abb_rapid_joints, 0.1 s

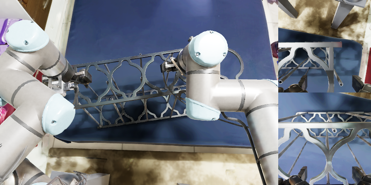R joints 94 -96 113 -127 -86 -9, 503 -117 450, 33 9 -94, -25 97 0, 88. L joints 63 -106 113 -97 -90 -41, 390 256 448, 0 1 -100, -25 97 1, 88. Camera 157 -40 1104, 34 9 -94, 11 -99 -5
T_ROB_R: MoveAbsJ [94.1,-95.9,112.7,-126.7,-86.5,-9.5], vmax, fine, tool0;
T_ROB_R: g_MoveTo 87.6;
T_ROB_L: MoveAbsJ [63.2,-106.1,113.4,-97.0,-90.0,-41.1], vmax, fine, tool0;
T_ROB_L: g_MoveTo 87.6;

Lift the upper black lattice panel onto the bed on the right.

T_ROB_R: MoveAbsJ [94.2,-95.2,113.5,-128.3,-86.5,-9.4], vmax, fine, tool0;
T_ROB_R: g_MoveTo 70.8;
T_ROB_L: MoveAbsJ [63.2,-105.9,114.6,-98.4,-90.1,-41.1], vmax, fine, tool0;
T_ROB_L: g_MoveTo 70.8;
